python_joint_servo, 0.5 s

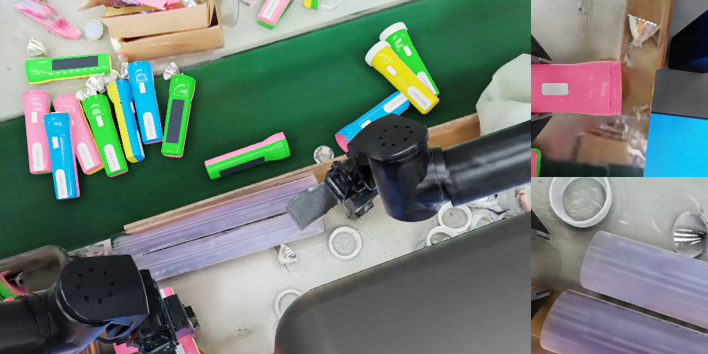R joints -50 -37 100 -107 5 58 46, 316 -144 18, -1 0 -100, 97 25 0, 48. L joints -80 50 -142 -118 -34 0 -45, 185 209 43, -17 -2 -99, -12 99 0, 43. Camera 137 71 916, 28 -10 -95, -32 -95 0
right.servo_j([-0.864, -0.653, 1.749, -1.860, 0.089, 1.008, 0.797])
right.gripper.move(0.048)
left.servo_j([-1.395, 0.868, -2.484, -2.066, -0.589, -0.001, -0.788])
left.gripper.move(0.043)

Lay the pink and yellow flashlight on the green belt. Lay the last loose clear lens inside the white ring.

right.servo_j([-0.881, -0.668, 1.749, -1.897, 0.090, 1.030, 0.811])
right.gripper.move(0.043)
left.servo_j([-1.459, 0.920, -2.489, -2.140, -0.579, -0.016, -0.833])
left.gripper.move(0.039)
